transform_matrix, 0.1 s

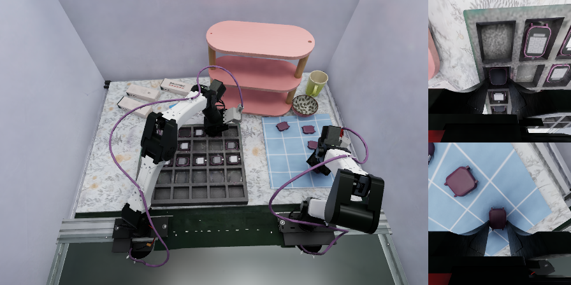R 216 -396 25, 33 -35 -87, -71 -70 1, 40. L 398 22 41, -2 -33 -94, -100 3 2, 46. Camera -197 9 938, 51 1 -86, -2 -100 -3
right matrix: 0.614 -0.714 0.335 0.216 -0.621 -0.700 -0.353 -0.396 0.487 0.009 -0.874 0.025; gripper: 0.040
left matrix: -0.024 -0.999 -0.025 0.398 -0.944 0.031 -0.329 0.022 0.329 0.015 -0.944 0.041; gripper: 0.046

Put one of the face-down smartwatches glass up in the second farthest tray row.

right matrix: 0.614 -0.713 0.337 0.216 -0.622 -0.701 -0.349 -0.395 0.486 0.005 -0.874 0.029; gripper: 0.029
left matrix: -0.016 -1.000 -0.022 0.398 -0.944 0.022 -0.329 0.022 0.329 0.016 -0.944 0.043; gripper: 0.056
